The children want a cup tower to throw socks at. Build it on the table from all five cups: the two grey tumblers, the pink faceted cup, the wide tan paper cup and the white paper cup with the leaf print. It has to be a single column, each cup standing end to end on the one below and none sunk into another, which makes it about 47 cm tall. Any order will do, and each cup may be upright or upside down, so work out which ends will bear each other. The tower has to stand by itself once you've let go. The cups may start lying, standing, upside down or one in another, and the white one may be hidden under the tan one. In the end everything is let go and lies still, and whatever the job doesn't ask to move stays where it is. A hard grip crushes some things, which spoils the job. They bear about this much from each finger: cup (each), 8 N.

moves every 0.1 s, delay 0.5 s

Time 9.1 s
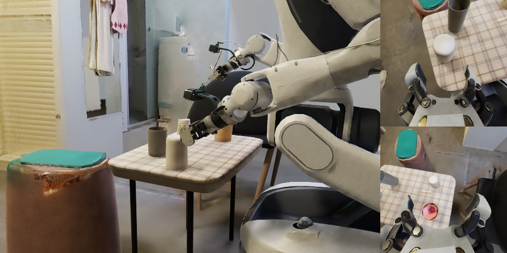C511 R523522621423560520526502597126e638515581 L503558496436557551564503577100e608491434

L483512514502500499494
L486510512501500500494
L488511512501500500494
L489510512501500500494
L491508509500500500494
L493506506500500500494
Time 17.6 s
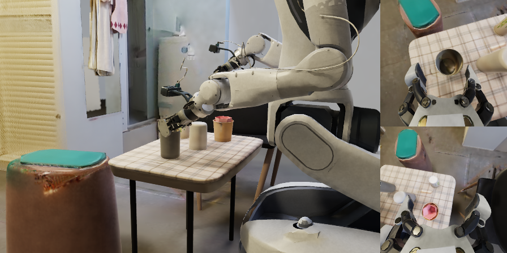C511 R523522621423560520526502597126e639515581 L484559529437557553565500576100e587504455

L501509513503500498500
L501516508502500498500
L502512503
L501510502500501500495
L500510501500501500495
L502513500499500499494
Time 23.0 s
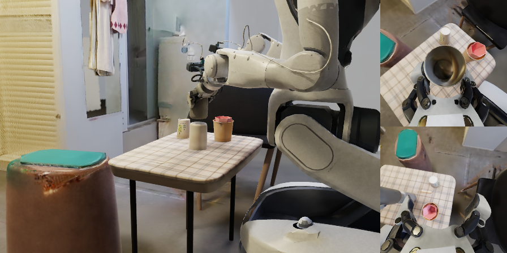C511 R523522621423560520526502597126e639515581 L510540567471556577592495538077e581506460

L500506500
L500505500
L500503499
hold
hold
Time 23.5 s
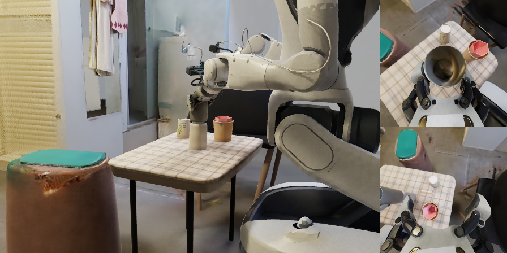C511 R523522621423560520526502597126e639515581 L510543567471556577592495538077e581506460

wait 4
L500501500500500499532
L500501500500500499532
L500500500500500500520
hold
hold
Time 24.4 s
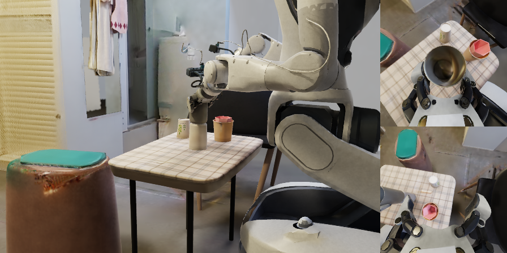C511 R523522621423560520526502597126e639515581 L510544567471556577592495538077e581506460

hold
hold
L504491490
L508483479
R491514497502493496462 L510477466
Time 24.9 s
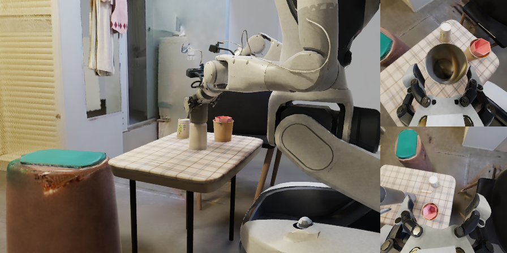C511 R523522621423560520526502597126e638515581 L510545566471557577592495538108e582505458

R483528494503487493462 L513473460
R477542492504481491474 L514470457
R475550491505477490492 L514469457
R476555493505476490500 L512474462
R477554494505476491500 L510479467
R483546496504480492500 L506489481
R486538497503483494500 L501497493
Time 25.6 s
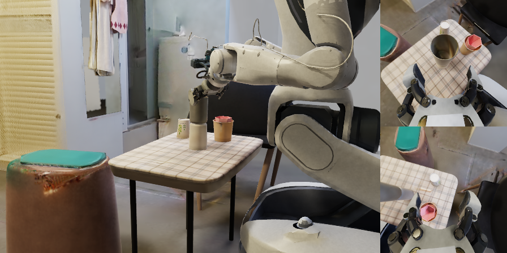C511 R517532618425566509508496600090e634514587 L516533551472556578592494538108e589503448

R492520499502491497500
R498507501
hold
hold
hold
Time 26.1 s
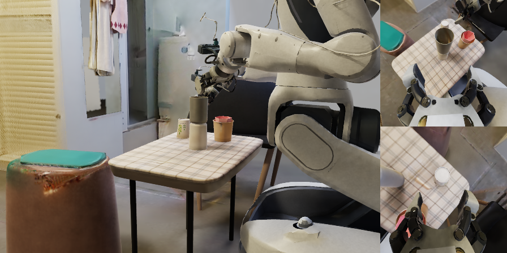C511 R507557614436576486468490594089e624511599 L520524539471556578592495538108e595498438

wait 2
R491510502496500500495
R482520502492500499495
R481523499494500498494
R484519495497500499494
R488516494498500499494
R490513495498500499494
R494506497499500500494
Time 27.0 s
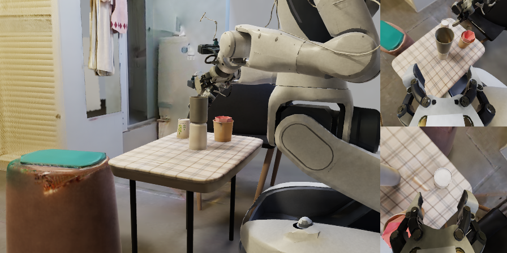C511 R503563615438576482466495594085e618509601 L520524538471556577592495538108e595498438

R495505497500500500494
R495507498500500500494
R495507497499500500494e494496504
R495505498
R496505498
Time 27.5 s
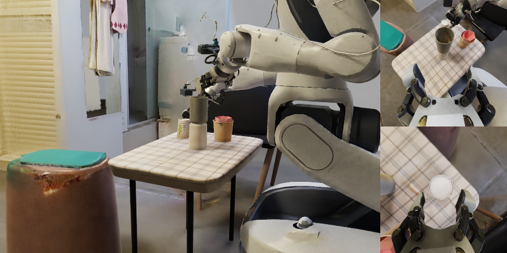C511 R497570613438576479466499594075e609507602 L520524538471556577592495538108e595498438

R496505498
R496504497500500499495
R497503498500500500495
R498501499500500500494
R500501499500500500494
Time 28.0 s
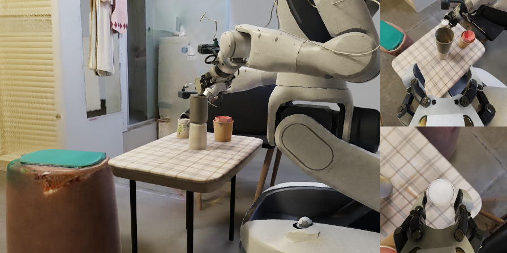C511 R495573613438576479467499594068e607506602 L520524538471556577592495538108e595498438

hold
hold
hold
hold
hold
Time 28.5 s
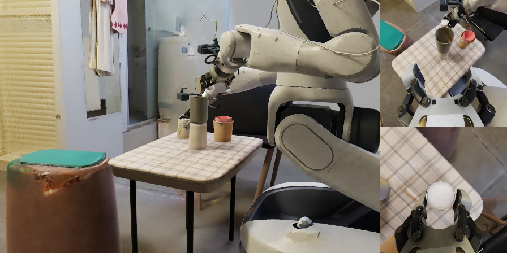C511 R494574612438576479467499594061e605506602 L520524538471556577592495538108e595498438

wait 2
R500492500
R500483500
R499470502500498500500
R500464502
R498460502500497501500
R499460500500496501500
R499475502
R497489503
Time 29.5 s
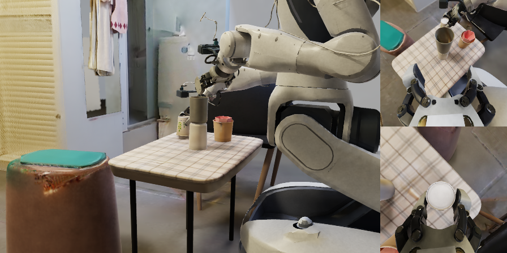C511 R494568611440577478465500594060e606506602 L520524538471556577592495538108e595498438

R500499502
R500499502
R500499502
R500499502
R500499502
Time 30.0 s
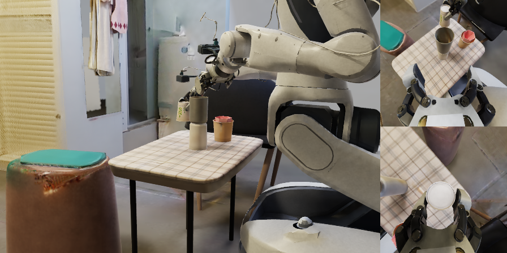C511 R494554611440576476462499592060e607506603 L520524538471556577592495538108e595498438

hold
R501479495500498500500
R503459490500496500500
R503444481501495502500
R507441474501495502500
R508443468500494502500e502495511
R508448468500494502500e500491518
R509459472502495501500
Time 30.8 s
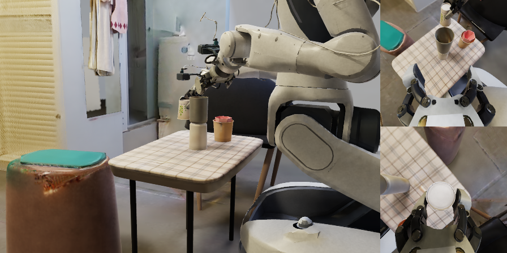C511 R495547609442577474459500591060e607505604 L520524538471556577592495538108e595498438

R508468471501495501500
R512479459500495501500e503496508
R515485448500494501500e507497509
R519496446501493501500
R518500448500494501500
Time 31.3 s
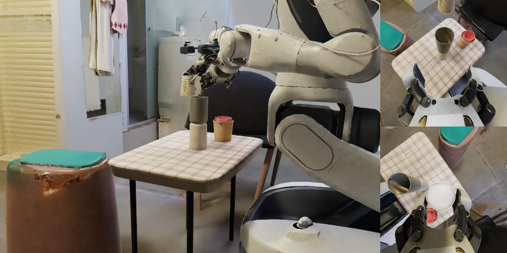C511 R500521595443576469451499587060e607504608 L520524538471556577592495538108e595498438

R515504458500496500500e505500503
R511504467e503495511
R506503485
R502500494
hold
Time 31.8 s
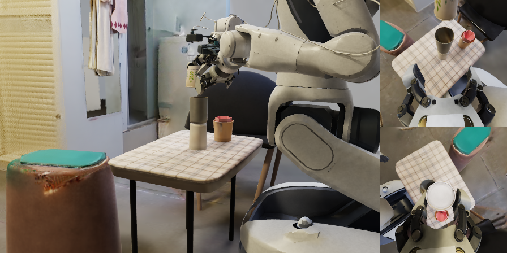C511 R507514573445575464444498583060e608503610 L520524538471556577592495538108e595498438

hold
hold
hold
R500505499
R500509500
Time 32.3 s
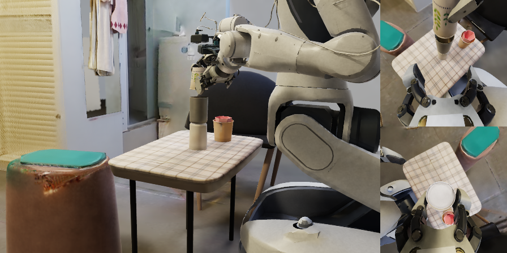C511 R509515565446576463442498582060e610503611 L520524538471556577592495538108e595498438

R501513500e505493514
R501513500e504490517
R501510502
R501505500
R500505500
R500508500e501493511
R501509500e502491513
R501506502
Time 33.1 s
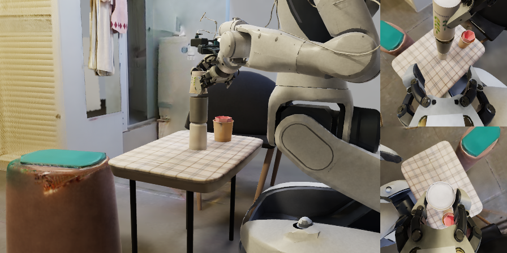C511 R509519565446575463442498582060e611500615 L520524538471556577592495538108e595498438

R501504500
R500503500
R500503500
R501502500
hold
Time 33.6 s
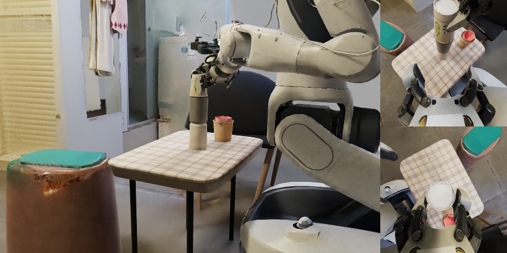C511 R509522565446576463442498582060e612499618 L520524538471556577592495538108e595498438

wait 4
R500500500500500500532
R500500500500500500532
R500500500500500500521
R500500500500500500505
hold
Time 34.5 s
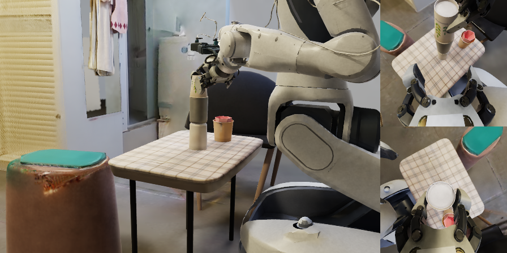C511 R509523565446576463442498582060e612499618 L520524538471556577592495538108e595498438

hold
hold
R508489506
R517477512
R522469517
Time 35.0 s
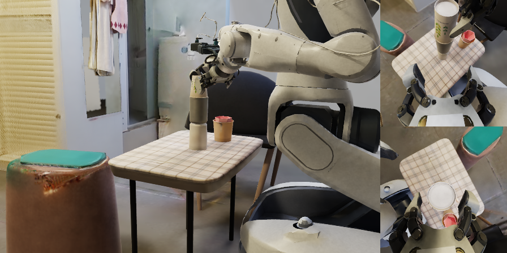C511 R509523565446576463442498582091e613498619 L520524538471556577592495538108e595498438

R524468518e516479527
R527474522502501497500e516473530
R528478527505502495500
R525489528505503493500
R522499527505504491500e511475519
R520515528507505488510e506476517
R519526531509506485510
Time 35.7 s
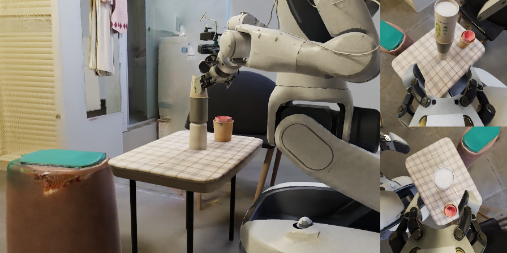C511 R522511572448577463442500582091e619491627 L520524538471556577592495538108e595498438

R515539529508506483506
R510546528508506483500
R508551522509507482500e481486506
R506551521510508482500
R504544518510506484500
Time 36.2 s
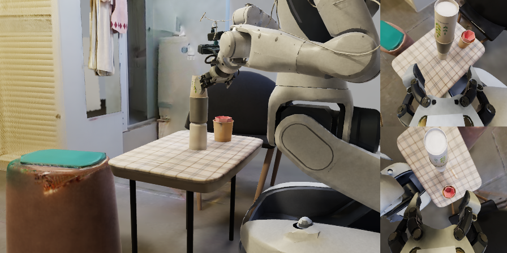C511 R534514586463590476448502586100e622481636 L520524538471556577592495538108e595498438

R504538515509505486500e472488499
R501520508505503493500
R500505504
R499498501
R499499500
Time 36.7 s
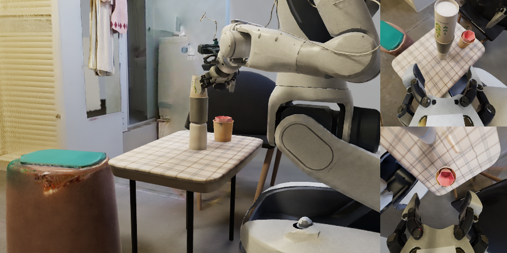C511 R538539598491599494460502592100e616477637 L520524538471556577592495538108e595498438

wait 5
R499515499500500500495
R499528499500500500495
R503526498500499498494
R503522499500499499494e494496500
R500520499500500500494e493493502
R501518503501500499494
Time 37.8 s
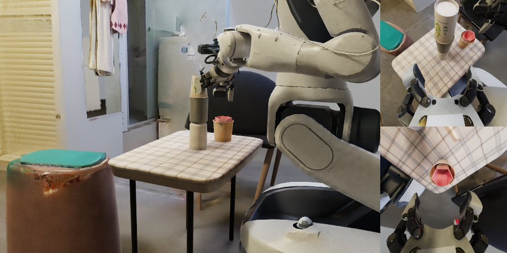C511 R538545600495600498463500593099e610475637 L520524538471556577592495538108e595498438

R500514501501500500494
R500510500500500500494
R502510499500500499495
R501509500e495494501
R502509499e494493502
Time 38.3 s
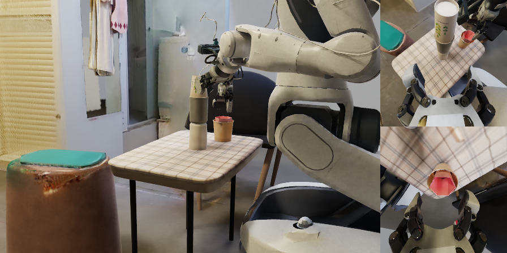C511 R538557599497600498462500593089e608476636 L520524538471556577592495538108e595498438

R500507503
R500507501
R500505500500500500495
R501505499500499500495
R501504499500499500494
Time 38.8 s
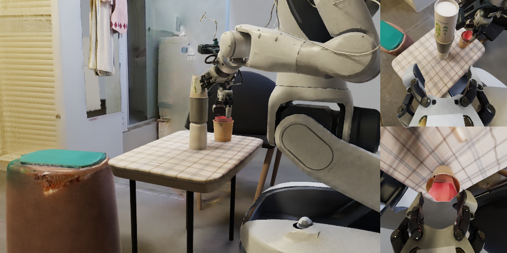C511 R538561599497600498462500593083e606476635 L520524538471556577592495538108e595498438

R502502499500500500495e497496501
R501501500e498495501
hold
hold
hold
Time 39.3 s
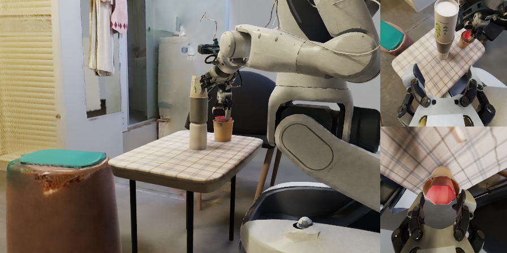C511 R538563599496600499462500593078e605475635 L520524538471556577592495538108e595498438

R500501500500500500505
R500501500500500500505
hold
hold
hold
hold
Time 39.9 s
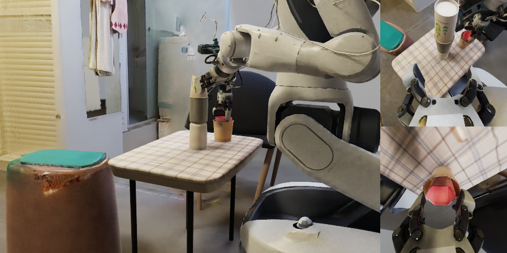C511 R538564599496600499462500593076e605474635 L520524538471556577592495538108e595498438

R500500500500500500495
R500500500500500500495
R500500500500500500495
hold
hold
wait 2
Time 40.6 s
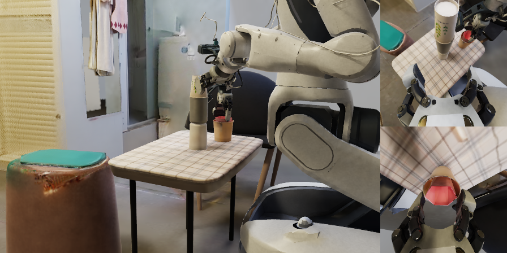C511 R538564599497600499462500593075e605474635 L520524538471556577592495538108e595498438

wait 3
R500493500
R500486500
R500476500
R499471500
R498461500
R498453500e500475509
R496453500500501501500e498473509
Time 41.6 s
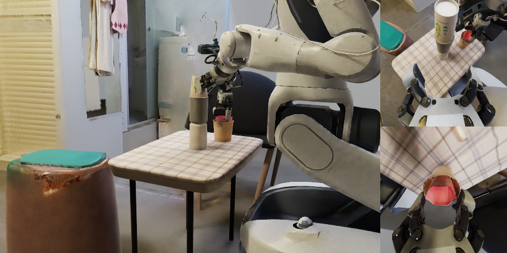C511 R538562599497600499462500593075e605473636 L520524538471556577592495538108e595498438

R497458502501503501500
R499477501
R499491500
hold
hold
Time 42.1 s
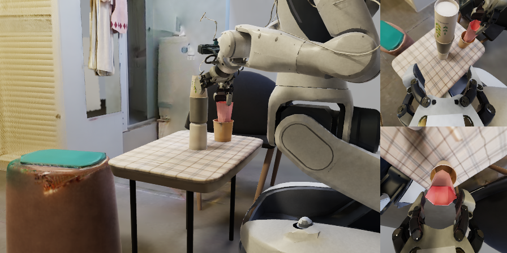C511 R538542599497600498463501593075e606466639 L520524538471556577592495538108e595498438

hold
R500479500499503499500
R500459500499506499500
R493444498500509501500
R492439494500510501500e489450503
R485439489501509502500
R481442486503509502500
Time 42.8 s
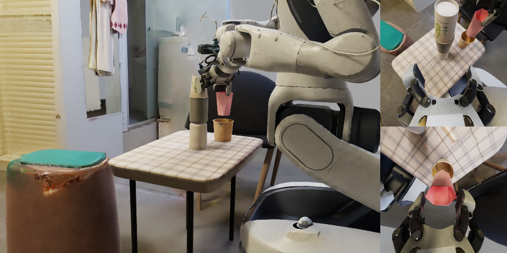C511 R539534599499600498467501594075e605458641 L520524538471556577592495538108e595498438

R480446481502509500500e476446485
R479448482502509500500
R479459485502508501500
R481468484501506501500
R477479475501507500500
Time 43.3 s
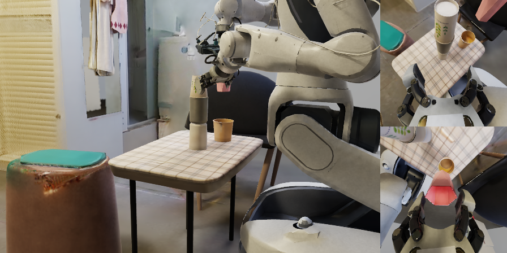C511 R535505593498600497484503599075e600441640 L520524538471556577592495538108e595498438

R470485466501508500500
R468495463500508500500
R468500464500508500500e470490464
R476504471500505500500e477490469
R481503481501503501500
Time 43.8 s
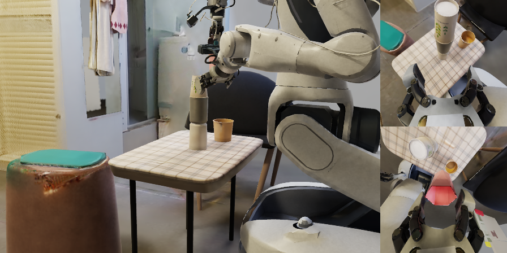C511 R524486583498600499499501600075e588423629 L520524538471556577592495538108e595498438

R490501492
R497502497
hold
hold
hold
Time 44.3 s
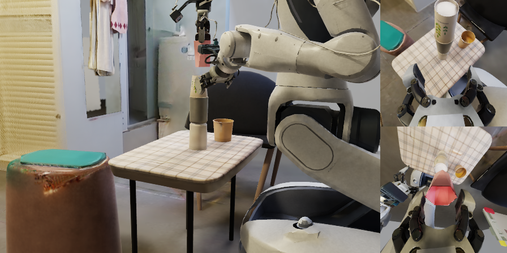C511 R511485566498600499510501600075e575418616 L520524538471556577592495538108e595498438

R500505499
R499509499501500501500
R500512499
R501511499e500492495
R501510500501500500500e501488494
R499504504503500501500
R500504502
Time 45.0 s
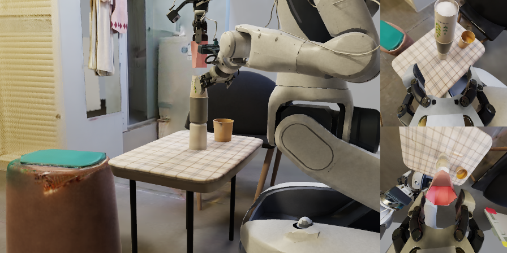C511 R510487566497600499511501599075e574418613 L520524538471556577592495538108e595498438

R500505500
R501506500e502490495
R501506500e502487493
R499503504
R499502503
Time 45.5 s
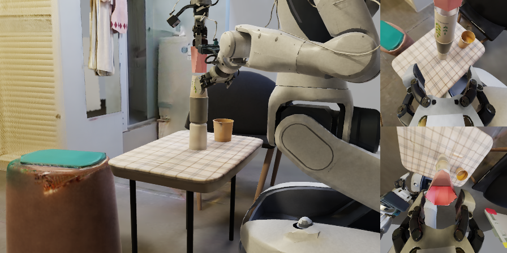C511 R510491565496600500511500599075e574416612 L520524538471556577592495538108e595498438

hold
hold
hold
R500500500500499500532
R500500500500499500532
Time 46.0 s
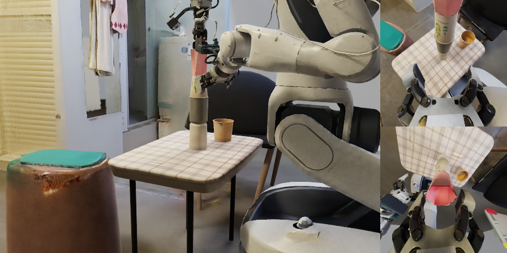C511 R510493565497600500511500599075e574414610 L520524538471556577592495538108e595498438

R500500501500500500521
R500500501500500500505
hold
hold
hold
R503482499
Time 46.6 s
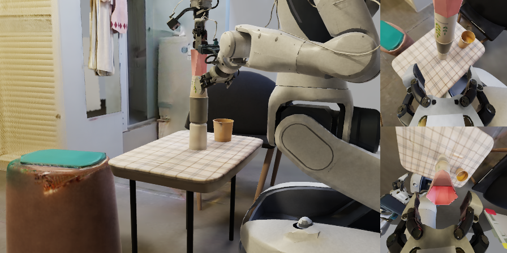C511 R510493565497600500510500599106e574413610 L520524538471556577592495538108e595498438

R505465499
R509456497
R514456496
R521466495e523470498
R523475495500499502500e525472499
R530485502500498504500
R537490502498497505500
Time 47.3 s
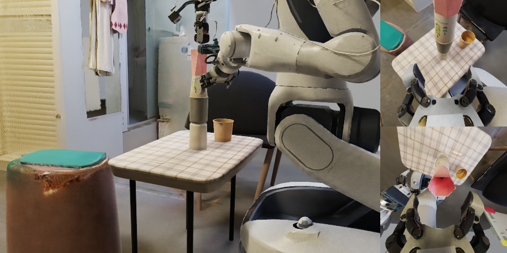C511 R512482565497600500510500599106e578408610 L520524538471556577592495538108e595498438

R537502505496494505500
R533511508495493507500e537502530
R529529516494492508500e538514537
R526542524494491509500
R522554526493490509500
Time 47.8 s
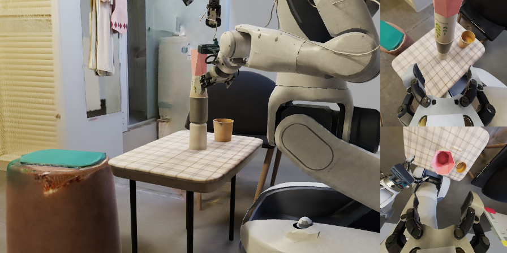C511 R526471564493600498508502600106e591400616 L520524538471556577592495538108e595498438

R518559526493490510500
R517562526493490510500
R516562525493491510500e544557526
R516562524492491510500e546559519
R516563522492492511500
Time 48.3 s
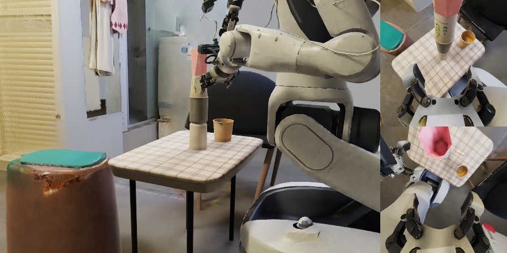C511 R537486574475596486491512599106e610409633 L520524538471556577592495538108e595498438

R515563524493493511500
R515563525494493511500
R514564526495493512500
R515565526495493512500
R515565527495494512500e490521501
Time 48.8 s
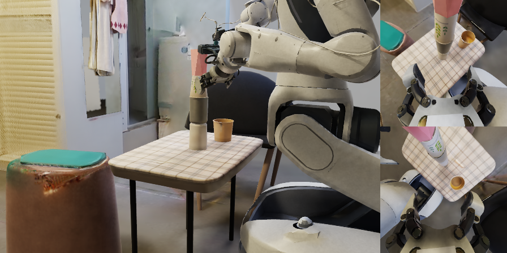C511 R541515588456585470468516593106e630433646 L520524538471556577592495538108e595498438

R515566528496494512500e476525501
R513557523497495510500
R512550519499496508500
R507528510500498504500
R505513503
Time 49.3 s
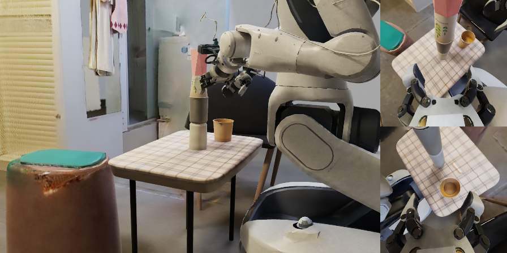C511 R545544600441567455449512585106e637447646 L520524538471556577592495538108e595498438

hold
hold
hold
hold
R490509492497500498495
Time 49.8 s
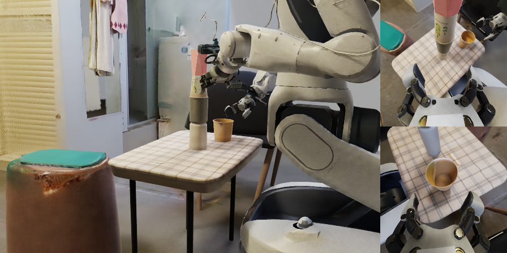C511 R549563608436558450443508582106e626456645 L520524538471556577592495538108e595498438

R482516486495500496495
R486514486496499497500
R490512489
R490512490
R489510490
R491509492
R495506495
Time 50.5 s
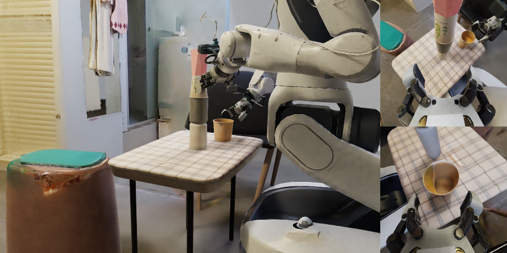C511 R544567604437557447443514581102e619459644 L520524538471556577592495538108e595498438

R496505496
R495505496
R495504495
R496504496
R496504497
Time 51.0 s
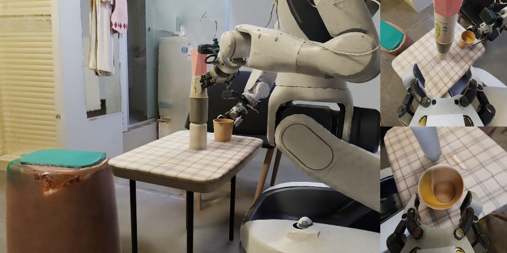C511 R540571600438557447443514581102e613464642 L520524538471556577592495538108e595498438

R497503497499500500495
R497502498499500500495
R499501498500500500494
R500500499500500500494e504502500
R501500499500500499494
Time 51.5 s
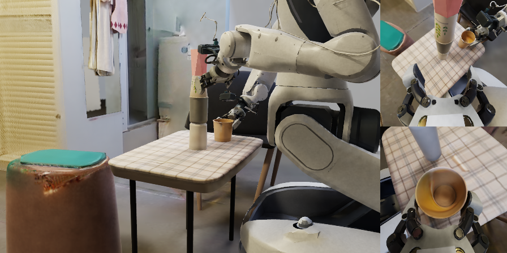C511 R537574598438557447443514581102e611465641 L520524538471556577592495538108e595498438

hold
hold
hold
hold
R500492500
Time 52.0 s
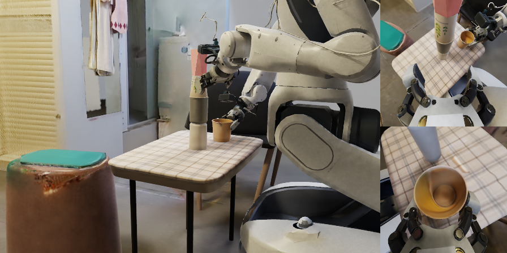C511 R537574598438557447443514581093e610466640 L520524538471556577592495538108e595498438

R500483500
R498471501
R498465501500501501500
R497461501
R498461500
R498475500e520492504
